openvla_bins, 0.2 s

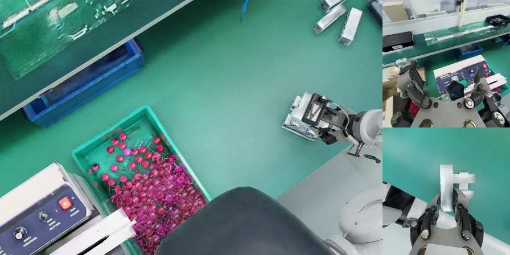R 314 -10 1199, -50 -6 86, 44 -88 19, 26. L -462 280 749, -23 -87 45, 97 -23 5, 121. Camera 1281, 0 -21 -98

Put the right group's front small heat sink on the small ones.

128 127 126 128 128 128 82 128 128 128 128 128 128 255
